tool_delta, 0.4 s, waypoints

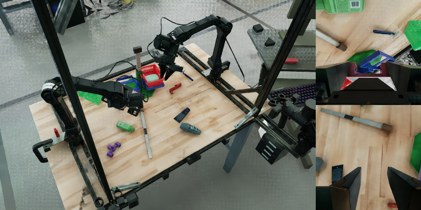R 33 857 976, -29 81 -51, -58 27 77, 31. L -175 885 812, -4 75 66, -90 -31 30, 66. Camera 1036, 0 74 67, 100 0 0

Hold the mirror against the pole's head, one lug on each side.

R585396587513487506499 L506450497497490555459
